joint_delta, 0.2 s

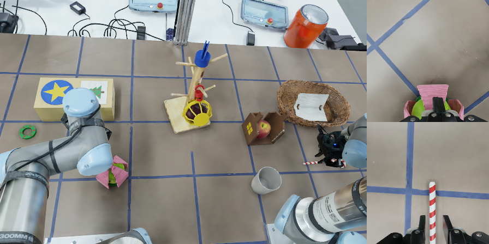R joints 47 -90 139 -139 -89 -137, 353 -516 51, 0 0 -100, 100 7 0, 25. L joints -74 -77 -136 -54 90 -35, 359 340 122, 1 0 -100, 78 -62 1, 1. Camera 1 199 954, 49 -16 -86, -8 -99 14

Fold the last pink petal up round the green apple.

R500500500500500500501 L482512487494501483499
